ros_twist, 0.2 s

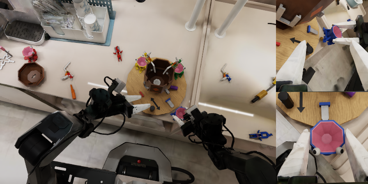R 350 -121 77, 54 53 -65, 69 -72 -1, 50. L 354 42 149, 41 -84 -35, -52 -53 67, 69. Camera 164 24 935, 27 5 -96, 17 -99 0

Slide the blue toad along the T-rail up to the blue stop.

right_twist: {linear: {x: 0.014, y: 0.012, z: -0.039}, angular: {x: 0.00, y: 0.00, z: 0.00}}
right_gripper: {position: 0.006}
left_twist: {linear: {x: 0.000, y: 0.000, z: -0.002}, angular: {x: 0.00, y: 0.00, z: 0.00}}
left_gripper: {position: 0.070}
